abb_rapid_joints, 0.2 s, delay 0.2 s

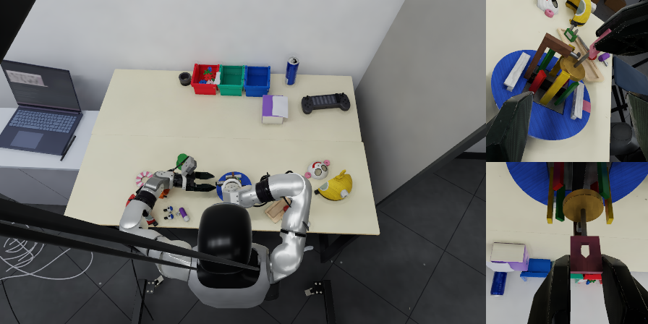R joints -115 -34 100 -25 -25 18 69, 292 16 151, 62 5 -78, -10 100 -1, 20. L joints -55 64 -55 17 -77 21 -63, 298 90 131, 9 -96 -27, -85 -21 49, 64. Camera -110 -47 1058, 47 3 -88, 2 -100 -2
T_ROB_R: MoveAbsJ [-115.1,-33.9,100.2,-25.0,-24.7,17.8,68.6], vmax, fine, tool0;
T_ROB_R: g_MoveTo 19.9;
T_ROB_L: MoveAbsJ [-54.7,64.4,-55.4,17.1,-77.1,21.0,-62.9], vmax, fine, tool0;
T_ROB_L: g_MoveTo 64.4;

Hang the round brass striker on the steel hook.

T_ROB_R: MoveAbsJ [-112.5,-32.5,103.2,-26.3,-29.5,22.1,68.5], vmax, fine, tool0;
T_ROB_R: g_MoveTo 0.0;
T_ROB_L: g_MoveTo 64.5;
